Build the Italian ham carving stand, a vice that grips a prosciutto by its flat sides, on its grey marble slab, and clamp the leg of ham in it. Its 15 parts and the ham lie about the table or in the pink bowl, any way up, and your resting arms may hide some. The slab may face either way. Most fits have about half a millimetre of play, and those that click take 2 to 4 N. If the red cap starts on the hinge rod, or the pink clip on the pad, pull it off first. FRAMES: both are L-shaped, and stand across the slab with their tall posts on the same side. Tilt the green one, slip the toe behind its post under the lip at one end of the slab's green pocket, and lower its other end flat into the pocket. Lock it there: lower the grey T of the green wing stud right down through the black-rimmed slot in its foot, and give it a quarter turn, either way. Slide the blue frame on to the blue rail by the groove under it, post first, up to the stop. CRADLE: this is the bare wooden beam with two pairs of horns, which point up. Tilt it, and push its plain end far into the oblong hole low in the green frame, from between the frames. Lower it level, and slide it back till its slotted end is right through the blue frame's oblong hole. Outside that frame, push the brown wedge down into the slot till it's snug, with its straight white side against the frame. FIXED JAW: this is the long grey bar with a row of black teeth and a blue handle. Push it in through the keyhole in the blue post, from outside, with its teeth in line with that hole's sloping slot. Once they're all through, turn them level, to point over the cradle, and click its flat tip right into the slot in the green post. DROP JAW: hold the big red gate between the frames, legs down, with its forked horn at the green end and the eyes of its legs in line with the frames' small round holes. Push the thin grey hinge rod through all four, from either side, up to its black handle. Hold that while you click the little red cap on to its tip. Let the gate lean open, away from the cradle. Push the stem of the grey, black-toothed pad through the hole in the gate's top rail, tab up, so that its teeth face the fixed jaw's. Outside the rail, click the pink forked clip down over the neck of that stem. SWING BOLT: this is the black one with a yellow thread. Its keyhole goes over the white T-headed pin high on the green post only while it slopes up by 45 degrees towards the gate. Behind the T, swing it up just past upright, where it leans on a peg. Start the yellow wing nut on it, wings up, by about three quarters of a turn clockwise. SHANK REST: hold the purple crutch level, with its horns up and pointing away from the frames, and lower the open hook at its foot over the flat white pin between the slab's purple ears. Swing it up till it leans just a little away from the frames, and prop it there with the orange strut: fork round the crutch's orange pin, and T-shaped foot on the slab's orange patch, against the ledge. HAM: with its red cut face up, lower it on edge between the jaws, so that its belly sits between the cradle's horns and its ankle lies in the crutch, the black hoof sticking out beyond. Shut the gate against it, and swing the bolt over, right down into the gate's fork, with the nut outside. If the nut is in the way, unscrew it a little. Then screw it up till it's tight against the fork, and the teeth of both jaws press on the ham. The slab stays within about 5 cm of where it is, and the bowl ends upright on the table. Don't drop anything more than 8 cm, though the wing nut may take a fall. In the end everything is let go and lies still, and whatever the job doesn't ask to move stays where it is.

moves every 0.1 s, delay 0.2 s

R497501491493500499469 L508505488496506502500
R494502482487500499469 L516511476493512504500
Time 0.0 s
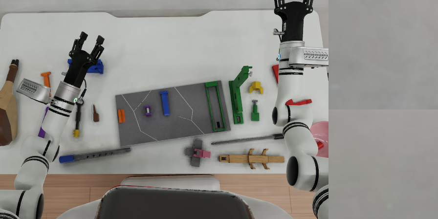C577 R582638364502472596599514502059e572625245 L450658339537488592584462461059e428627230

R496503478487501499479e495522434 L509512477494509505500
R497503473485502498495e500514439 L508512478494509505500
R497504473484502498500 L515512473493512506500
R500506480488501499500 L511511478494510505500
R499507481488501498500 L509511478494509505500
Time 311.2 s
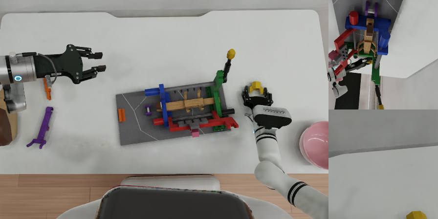C577 R578711316510550586599500489058e591627221 L463640312587543525471502596028e391587240

R500500500500500500460
R500500500500500500460
R500500500500500500460
R500500500500500500460
hold
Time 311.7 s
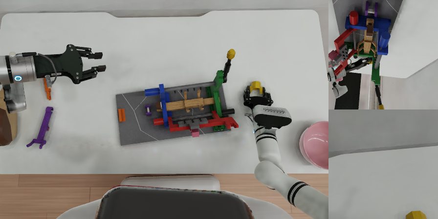C577 R578711316510550586599500489045e591626221 L463640312587543525471502596028e391587240

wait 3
R498479502498498496490
R497458504497496493490
R497460506496495492490
R498477504493493487490
R495484506492492486490
R492483509493491486490
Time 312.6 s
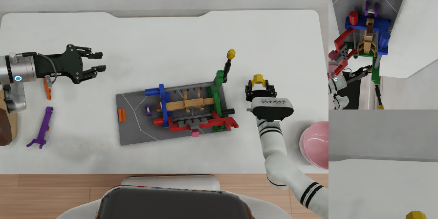C577 R577698318510553584599485498045e598622219 L463640312587543525471502596028e391587240

R492484510493491486490e508490523
R492484510493491486490e505490525
R491484509493491486490
R492484509493490486490
R491484510493489486490
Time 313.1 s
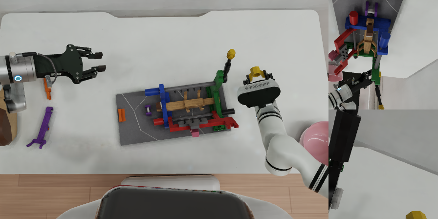C577 R573691323512561578590460518045e602617230 L463640312587543525471502596028e391587240

R491483510493489486490
R490483510493488486490
R490483510492488486490
R491482509492488486490
R490481509493488487490
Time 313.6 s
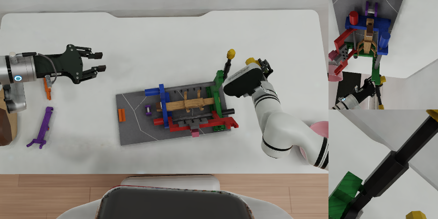C577 R568683327513568572570442541045e603608246 L463640312587543525471502596028e391587240

R491481509493488487490
R491481509492487487490
R490480508492487488490
R490479507492487488490
R491479507492487488490
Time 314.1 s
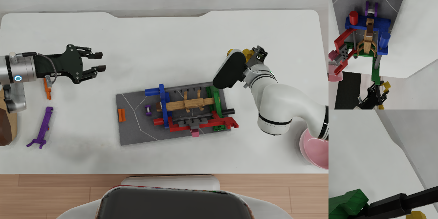C577 R563675331514574565543436563045e599596261 L463640312587543525471502596028e391587240

R491479507493487488490
R492479507493487489490
R492479505492487489490
R492479505492487489490
R491479504492486490490
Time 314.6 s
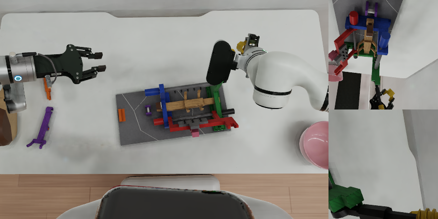C577 R558665333516580558511440579045e593582270 L463640312587543525471502596028e391587240

R492479502492486490490
R493479502492486491490
R492480501492486491490
R493481500492486491490
R492482498492486491490
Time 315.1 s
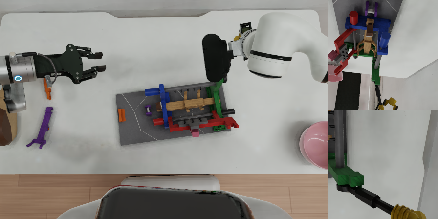C577 R553655335517585550478454586045e587570275 L463640312587543525471502596028e391587240

R493482498492486492490
R493483497492485492490
R494483497492486492490
R493485496491486493490
R493485495491485493490
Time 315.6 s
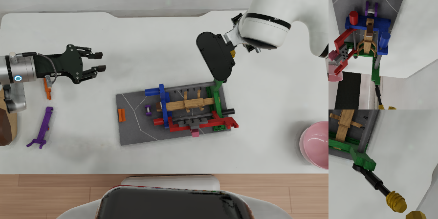C577 R550647333518589542448473581045e581562276 L463640312587543525471502596028e391587240

R493487493491485493490
R492488493491484494490
R492490493491484494490
R494491492491485494490
R493493491491484495490
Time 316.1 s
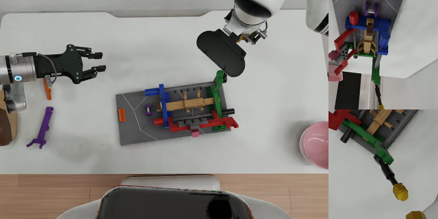C577 R547640331519592533424493564045e576558277 L463640312587543525471502596028e391587240

R493495491491484495490
R495501492493489496490
R497506493496494498490
R498508494497495499490
R499508494497495499490
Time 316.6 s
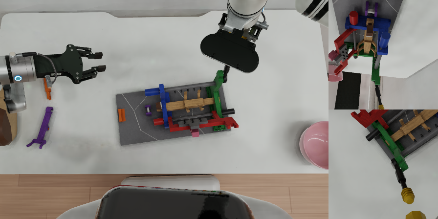C577 R544637328520595525410507544045e571556278 L463640312587543525471502596028e391587240

R499508494496495499490
R499508494496495498490
R500506496498498499490
R501504497
R501502498
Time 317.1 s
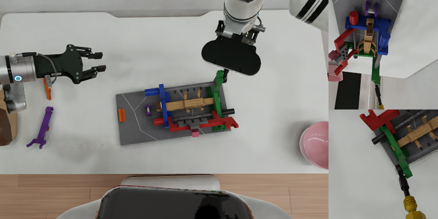C577 R543640326520595523407510536045e570558278 L463640312587543525471502596028e391587240

R501501499
hold
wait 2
R501500499500499499505
hold
R501502499
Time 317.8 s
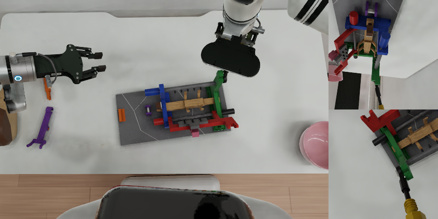C577 R543641325520595522407511536045e570558278 L463640312587543525471502596028e391587240

R501504499
R501506498
R500506498
R500506498
R500507498
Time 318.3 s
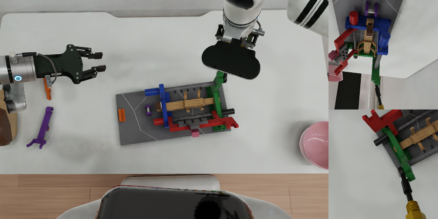C577 R543642325520595523407511535046e571559278 L463640312587543525471502596028e391587240

R500505499
R499502499
hold
hold
R499503499
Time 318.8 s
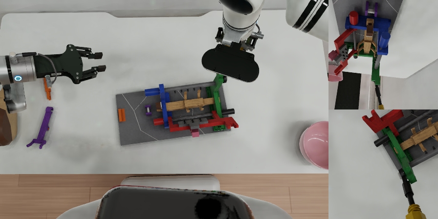C577 R544644324520595523407511535046e571560278 L463640312587543525471502596028e391587240

R499506498
R499509497
R499510496
R500505498
R500505499
R500507498
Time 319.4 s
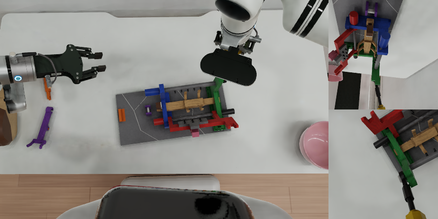C577 R543647324520595523407511535046e571561279 L463640312587543525471502596028e391587240

R500506498
R500502499
hold
hold
hold
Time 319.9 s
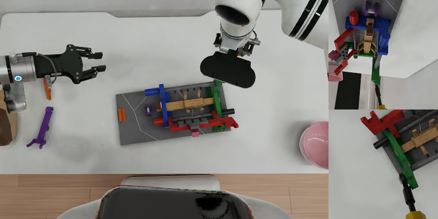C577 R543648323520595523407511535046e571562279 L463640312587543525471502596028e391587240

R500500497503507498500
R501500495505515496500
R499500493505517495500
R500500492505517496500
R500499492505517496500
R500499491505518497500
R499500491506518498500
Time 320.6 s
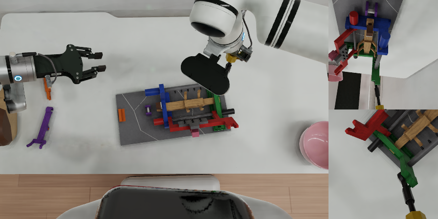C577 R544648321532592524422511561046e565563279 L463640312587543525471502596028e391587240

R500500491506517498500
R501500491506517498500
R500501491506517499500
R500501491506517500500
R500501490506518500500
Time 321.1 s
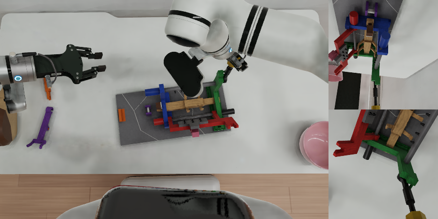C577 R545647317543588522447504585046e557564279 L463640312587543525471502596028e391587240

R500501491505518501500
R498502491505518502500
R499502491505518502500
R498502491504518502500
R498502492504519503500
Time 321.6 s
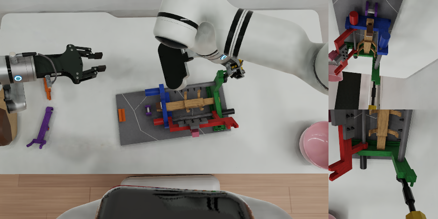C577 R546647314548586517478493597046e554566279 L463640312587543525471502596028e391587240

R498502492504519504500
R499502492503518504500
R500502493503519504500
R500502493504519504500
R500502493504519504500
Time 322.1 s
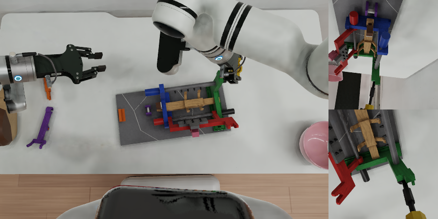C577 R546648310548588508513484598046e552568279 L463640312587543525471502596028e391587240

R500503493503518505500
R500503494503519506500
R499503494503519507500
R499503494504519507500
R500503495504518507500
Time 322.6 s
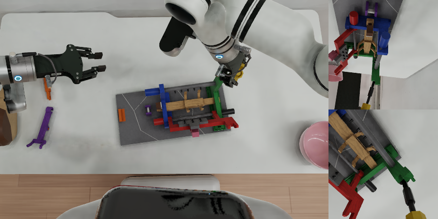C577 R546649307542591499546480586046e556568279 L463640312587543525471502596028e391587240

R499503496503518507500
R499503496502518507500
R499503496502518508500
R499502499502511505500
R499501501501503502500
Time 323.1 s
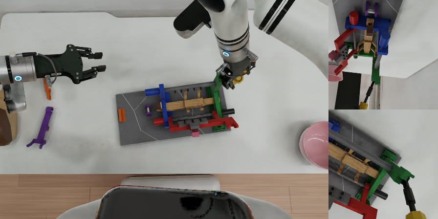C577 R547650304530595492574482565046e563569280 L463640312587543525471502596028e391587240

R498500501
R498500501
R498500501
R498500502
R499500501
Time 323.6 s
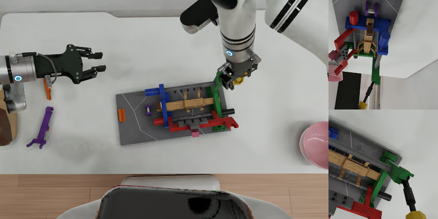C577 R547650304527596491578483560046e567570280 L463640312587543525471502596028e391587240

hold
R499501500500508503500
R499501499500516506500
R501501500500519508500
R501502500500519508500
R501502500500519507500
R501501500499518507500
R500501501499518507500
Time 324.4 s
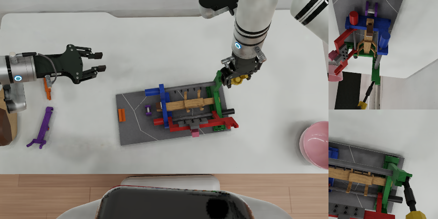C577 R546650303513598486593493535046e573571279 L463640312587543525471502596028e391587240

R501501501499519507500
R501501501499519507500
R501501501499519507500
R501501501498519507500
R502501501498519507500
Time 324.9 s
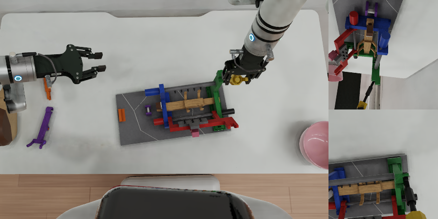C577 R545650303495598482600506503046e582573276 L463640312587543525471502596028e391587240

R501501502498519507500
R502501502498518506500
R502500503497518506500
R502500503496519506500
R502500504495519505500
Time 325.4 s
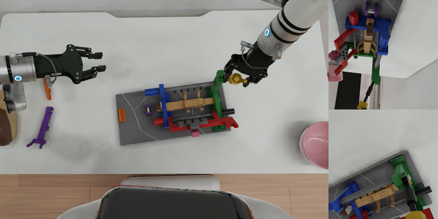C577 R545650304477596483594517469046e591576273 L463640312587543525471502596028e391587240

R502500504495518505500
R501500506495519504500
R502500506493519504500
R502500506493518504500
R501500506493518503500
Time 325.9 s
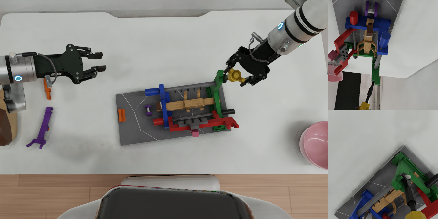C577 R544649306462591485576521438046e595579270 L463640312587543525471502596028e391587240

R500500506492518502500
R500500507491518502500
R499500507490517501500
R499500508490517501500
R498501507491515500500
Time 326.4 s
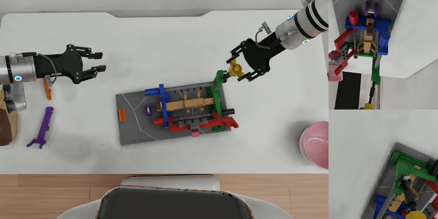C577 R544649310453587487549514414046e595580270 L463640312587543525471502596028e391587240

R499501505492513499500
R499502504494510498500
R500502504494510498500
R500502505493511499500
R500502504493510499500
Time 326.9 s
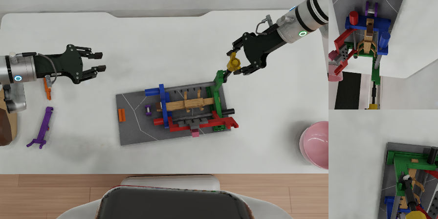C577 R543648314449585488526502403046e591579272 L463640312587543525471502596028e391587240

R500502500496505499500
R501501498
R501501498
R502501498
R502501497
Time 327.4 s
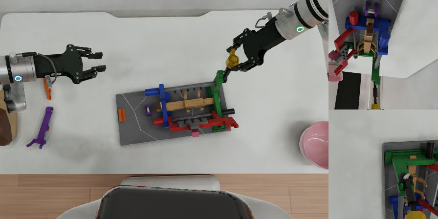C577 R543648316448585489515496401046e589578273 L463640312587543525471502596028e391587240

R501501497
R501501498
R501501499
hold
hold
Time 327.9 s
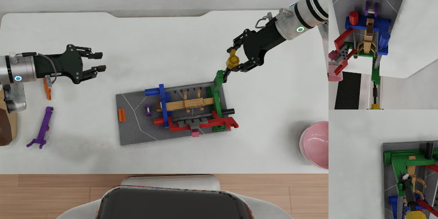C577 R543649316448585488515495401046e589578273 L463640312587543525471502596028e391587240

hold
R500501500499500499514
R500501500499500499513
R499499500500500500510
R497497500
R499498500
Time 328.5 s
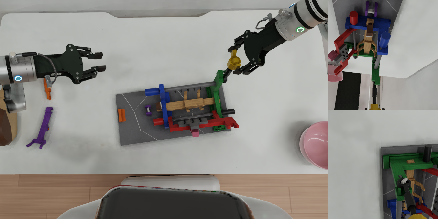C577 R544650316450586487515494401057e588578274 L463640312587543525471502596028e391587240

hold
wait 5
R498489501 L497493514503496499500
R496479501 L495486527507492498500
R495474502 L494483532509490497500
R495474501 L494485530508490497500
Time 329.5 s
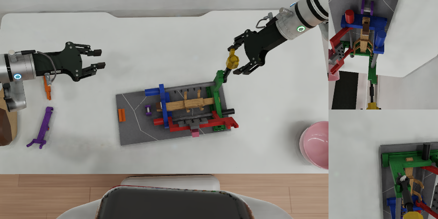C577 R543647316449585487514494401058e588577274 L462639316586542530468499595028e391588240

R496474501 L492485531508490497500
R496474501 L492484531508490497500
R496483493504496504500 L489485530507489497500
R496491484507493506500 L486486530507489497500
R501498479508493506500 L485486529507489498500
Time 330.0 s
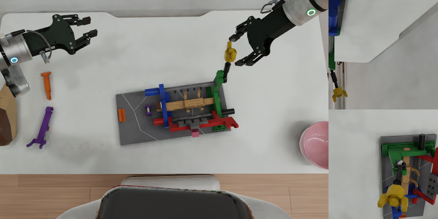C577 R541634316448585488516496401058e589572274 L458631332580532550451488586028e391590238

R500499480508493506500 L482488528506488498500
R500501479508493507500 L480488527505488498500
R499501480508493507500 L479490526504488499500
R500504479509494506500 L477490525504488499500
R499505479509494506500 L474492524504487499500
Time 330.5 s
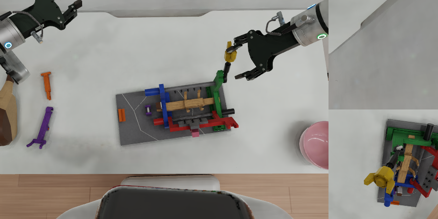C577 R539633306440579492528512405058e603579263 L448624346569524569434481573028e392594237

R499507479508494506500 L473494522503487500500
R498508480509494506500 L472496520502487500500
R498509479509494507500 L469498519501487500500
R497510478508494507500 L469500517501487500500
R497512479509495506500 L468502514500487501500
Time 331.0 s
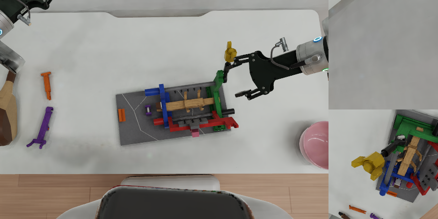C577 R539635296432573498537531412058e613587250 L435621358551519584419477555028e392595236

R496513479510495506500 L467505512498487501500e497494498
R497514479509495506500 L468507510498488501500
R498515479509496506500 L466508508497487501500
R497517479510496506500 L466512505496487501500
R497517479509496505500 L467512503496488502500
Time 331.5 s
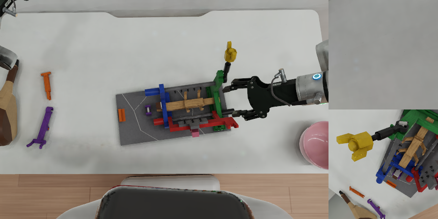C577 R538640286424565502541550424058e616597235 L418623364531522593409478535028e391594235

R497518480509496505500 L468514500495489502500
R497519480510496506500 L470517498494489502500
R497520480509497506500 L470517497494489502500
R497522480509497505500 L473518494493490501500
R496524480510497505500 L474520491492491501500
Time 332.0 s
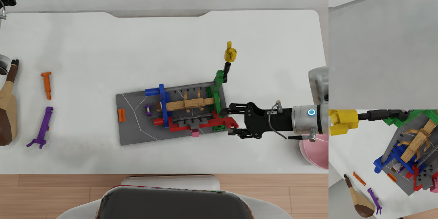C577 R537649276418557507542567439058e613607218 L402632364510532594404478518028e389589235

R496526479510498505500 L475521489491491502500
R497527480509498505500 L478521487491492501500
R497529480509498506500 L481521485491493501500
R496529480509498506500 L482522484490493501500
R496518486504499504500 L489512491494495501500
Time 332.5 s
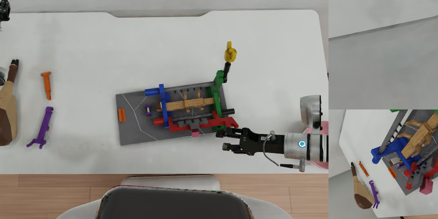C577 R536661266413548512540582458058e606615204 L389645358495547588402479506028e388580239

R497506495 L493510490494496500500e501492503
L492520482491496499500e501490505
L490527476489494498500
L494513488494497501500
L498511488494498500500
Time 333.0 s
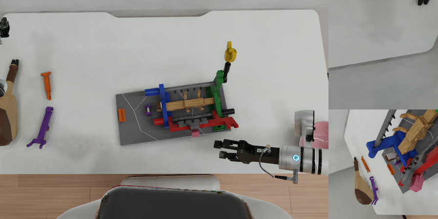C577 R535668261411544513537585463058e601617200 L383657349487560579402479500028e389573242

L498519479490498499500
L497523473488497499500
L500510487494498499500
L503510486493499499500e502496502
L503517477490499498500e503493504
